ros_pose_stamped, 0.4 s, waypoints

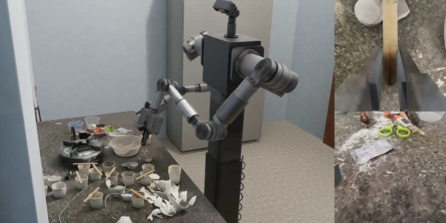R 359 -413 73, 91 2 -42, 0 -100 -3, 80. L 475 45 106, 35 8 -93, 16 -99 -2, 9. Camera 945 1676 887, -32 -88 -34, -94 34 0
right_pose: {position: {x: 0.3588, y: -0.4132, z: 0.0730}, orientation: {x: -0.842, y: 0.007, z: -0.539, w: 0.014}}
right_gripper: {position: 0.0800}
left_pose: {position: {x: 0.4752, y: 0.0450, z: 0.1064}, orientation: {x: -0.980, y: -0.076, z: -0.183, w: 0.027}}
left_gripper: {position: 0.0087}

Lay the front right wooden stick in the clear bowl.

right_pose: {position: {x: 0.3587, y: -0.4132, z: 0.0729}, orientation: {x: -0.842, y: 0.006, z: -0.539, w: 0.013}}
left_pose: {position: {x: 0.4908, y: -0.0531, z: 0.0901}, orientation: {x: -0.976, y: 0.150, z: -0.159, w: -0.018}}
left_gripper: {position: 0.0045}
